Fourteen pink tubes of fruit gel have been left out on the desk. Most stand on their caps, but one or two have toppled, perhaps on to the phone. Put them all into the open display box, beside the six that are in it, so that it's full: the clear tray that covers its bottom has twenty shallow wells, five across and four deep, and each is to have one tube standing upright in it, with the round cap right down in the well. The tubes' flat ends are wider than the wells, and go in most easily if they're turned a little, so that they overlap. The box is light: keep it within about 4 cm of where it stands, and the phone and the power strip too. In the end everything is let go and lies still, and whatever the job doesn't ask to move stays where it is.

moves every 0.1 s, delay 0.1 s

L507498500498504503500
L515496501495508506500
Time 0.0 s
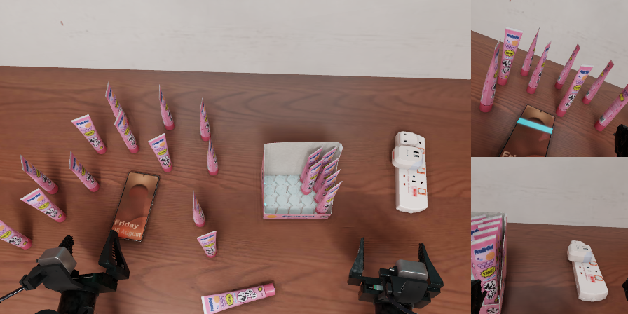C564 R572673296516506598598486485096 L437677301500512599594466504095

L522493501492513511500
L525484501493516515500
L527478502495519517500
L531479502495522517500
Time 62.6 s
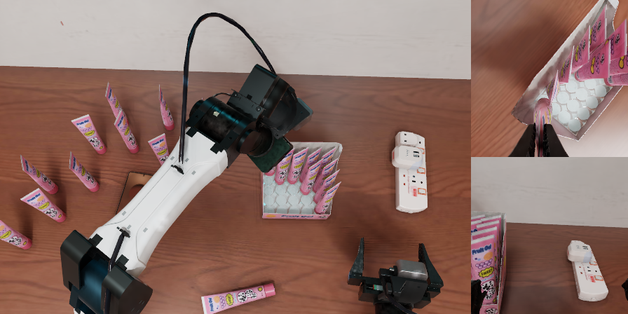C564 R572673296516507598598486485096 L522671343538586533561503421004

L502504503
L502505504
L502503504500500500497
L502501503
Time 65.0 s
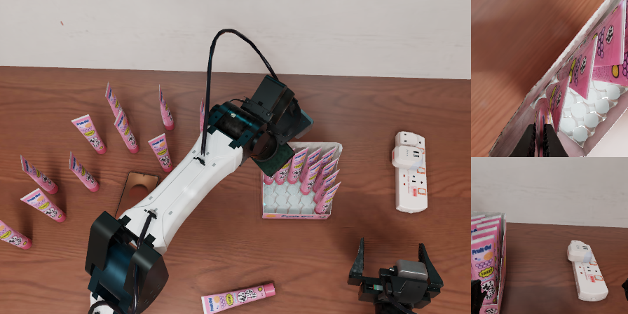C564 R572673296516507598598486485096 L524685346534590527561501421004

L499510502498500501497
L499511502
L499514502497500502497
L499516501497500502497
L499519502497500503497
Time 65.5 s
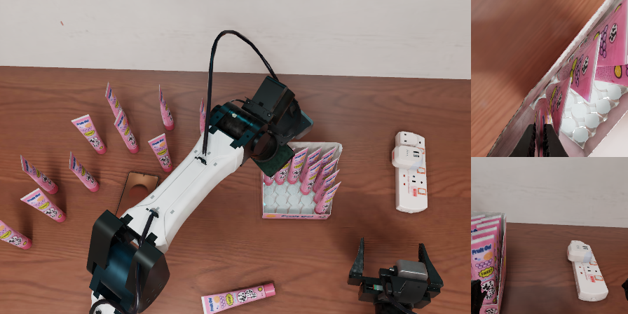C564 R572673296516507598598486485096 L524686346534590527561500421004

L500500500500500500497
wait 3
L500501500500500500514
L500501500500500500508
hold
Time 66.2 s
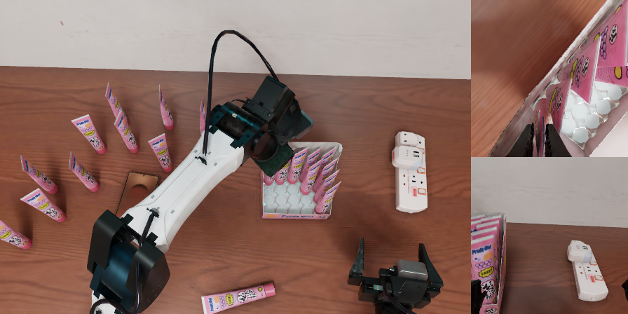C564 R572673296516507598598486485096 L524686346534590527561500421010

L497501501
L497501501
L497501501
L497501501
L497495501
L498489500502500499500
L498479500504500498500
L498469500506500497500
L497464500506500496500
L497460500507499495500
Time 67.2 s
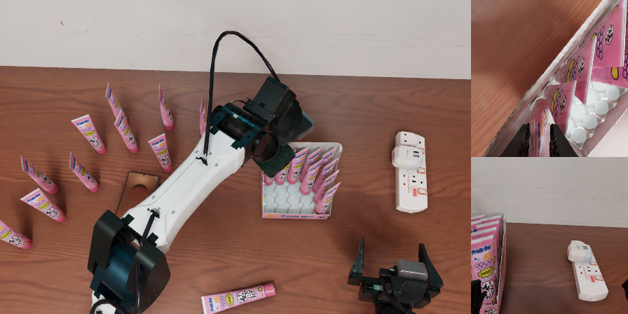C564 R572673296516507598598486485096 L524686345534590527561500421012

L497462500507500496500
L498467499506500496500
L498474500505500497500
L498477500504500498500
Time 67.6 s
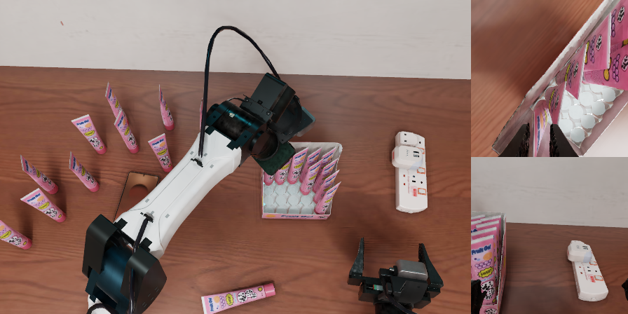C564 R572673296516507598598486485096 L524682345536589529561501421012

L492472496504500498500
L487465493504500498500
L474462490505496497522
L462462489507493497522
L459465493507491497511
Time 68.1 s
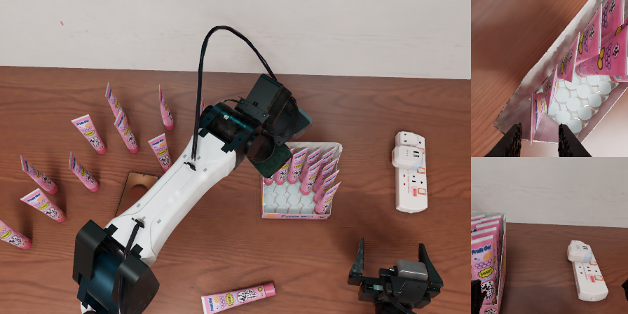C564 R572673296516507598598486485096 L521679342536588530562501421028

L454471497508489497500
L453479500508488497500
L449484498507486498500
L448484499507485499500
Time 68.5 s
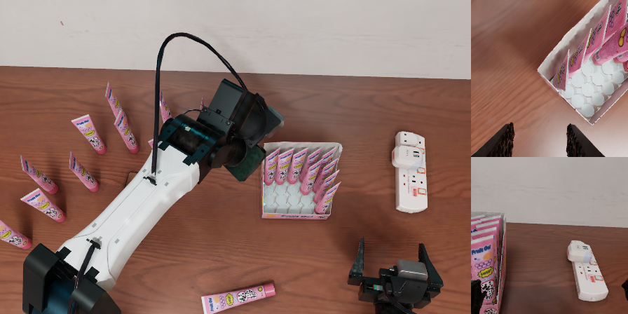C564 R572673296516507598598486485096 L508675341536585538569503428033

L448483499507485499500
L449483499508486498500
L448484499508486498500
L448485497507486499500
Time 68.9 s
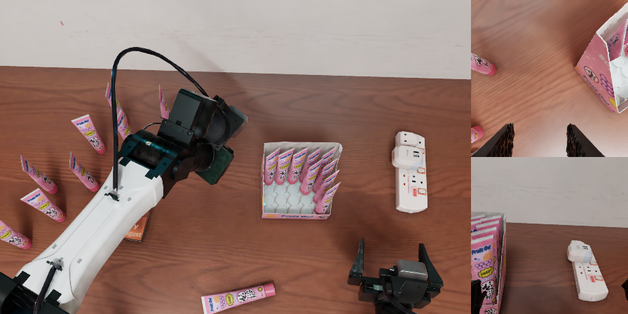C564 R572673296516507598598486485096 L493674341531583546579505439033

L449486497507486499500
L450486498507485499500
L450487498507485499500
L450487497508486499500
